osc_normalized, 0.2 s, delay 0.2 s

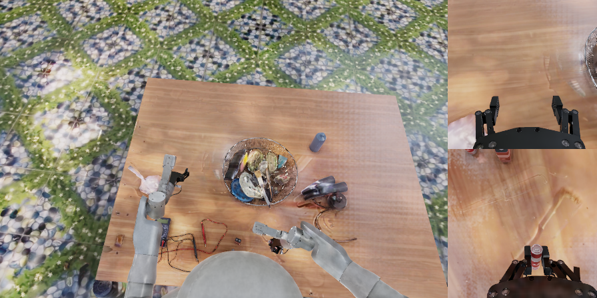R 320 -183 69, 11 24 -96, 95 -30 4, 13. L 571 246 188, 82 -10 -57, -12 -99 0, 69. Camera 66 37 1327, 48 1 -88, 7 -100 3

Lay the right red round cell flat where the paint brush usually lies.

[0.026, -0.089, -0.069, -0.217, 0.083, 0.048, 1.00, 0.000, 0.000, 0.000, 0.000, 0.000, 0.000, -1.00]
